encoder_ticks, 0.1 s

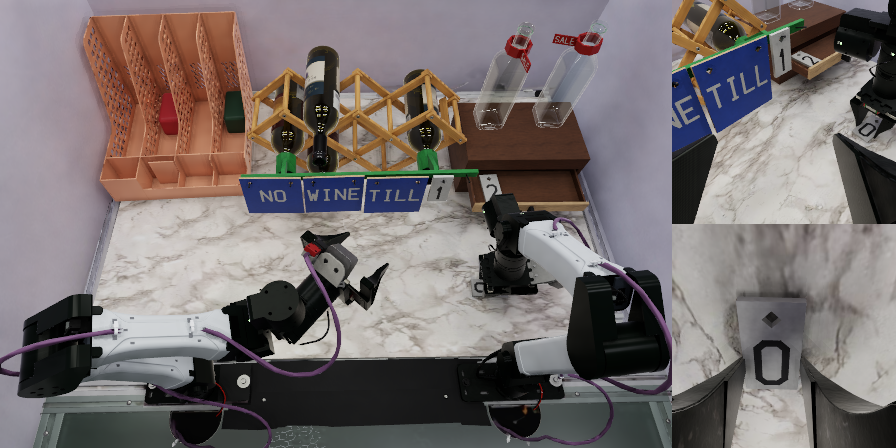R joints 5 79 41 -54 14 99, 195 -290 16, -2 -24 -97, -100 4 1, 39. L joints -79 61 27 41 -34 3, 173 -10 236, 73 -67 9, -68 -74 0, 86. Camera -170 42 941, 49 -1 -87, -1 -100 0
2103,2947,2515,1430,2203,3170,39,1154,2744,2350,2514,1660,2083,86

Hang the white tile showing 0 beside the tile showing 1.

2117,2892,2584,1330,2213,3145,33,1154,2744,2350,2514,1660,2083,86
